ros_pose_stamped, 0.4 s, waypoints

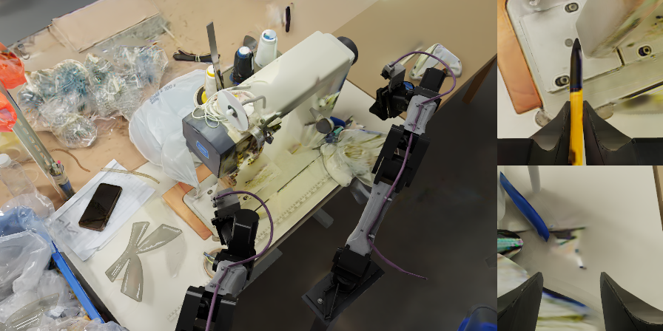R 312 -669 140, 86 0 -51, -1 -100 -1, 44. L 314 -74 103, 86 -30 -42, -31 -95 5, 9. Camera -175 246 1255, 42 -35 -84, -63 -77 0
right_pose: {position: {x: 0.3121, y: -0.6689, z: 0.1404}, orientation: {x: -0.868, y: 0.008, z: -0.496, w: 0.003}}
right_gripper: {position: 0.0444}
left_pose: {position: {x: 0.3140, y: -0.0736, z: 0.1026}, orientation: {x: 0.834, y: -0.117, z: 0.529, w: 0.104}}
left_gripper: {position: 0.0089}

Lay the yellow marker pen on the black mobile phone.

right_pose: {position: {x: 0.3121, y: -0.6689, z: 0.1405}, orientation: {x: -0.868, y: 0.007, z: -0.497, w: 0.003}}
right_gripper: {position: 0.0446}
left_pose: {position: {x: 0.4290, y: 0.0351, z: 0.1067}, orientation: {x: 0.811, y: -0.251, z: 0.500, w: 0.171}}
left_gripper: {position: 0.0000}
